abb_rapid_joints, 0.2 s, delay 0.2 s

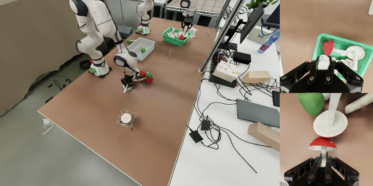R joints -2 10 -8 -149 -25 149 -88, 395 -623 50, -14 -23 -96, 96 18 -19, 18. L joints -20 21 12 -105 -4 123 80, 620 435 189, -2 1 -100, -100 -7 2, 42. Camera 851 -1144 874, -31 51 -80, 87 48 -2
T_ROB_R: MoveAbsJ [-1.6,10.0,-7.6,-148.8,-25.4,148.9,-87.8], vmax, fine, tool0;
T_ROB_R: g_MoveTo 18.3;
T_ROB_L: MoveAbsJ [-20.1,21.1,12.0,-105.0,-4.3,122.5,80.0], vmax, fine, tool0;
T_ROB_L: g_MoveTo 42.3;

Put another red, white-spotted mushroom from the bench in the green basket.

T_ROB_R: MoveAbsJ [-1.4,-5.3,-5.6,-149.3,-19.7,134.1,-93.8], vmax, fine, tool0;
T_ROB_R: g_MoveTo 0.0;
T_ROB_L: MoveAbsJ [-19.9,18.8,12.5,-101.9,-4.6,118.1,78.3], vmax, fine, tool0;
T_ROB_L: g_MoveTo 45.4;
